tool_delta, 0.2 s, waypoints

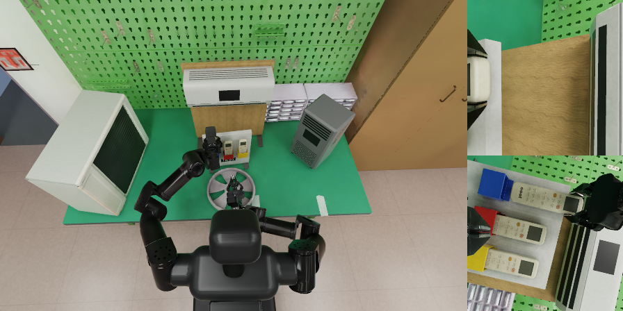R -3 1180 573, -12 -12 99, 97 -23 9, 0. L -115 1051 735, -10 50 86, 99 1 11, 46. Camera 1394, 0 86 52, 100 0 0

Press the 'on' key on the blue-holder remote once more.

R500500500500500500500 L497499507500500500454
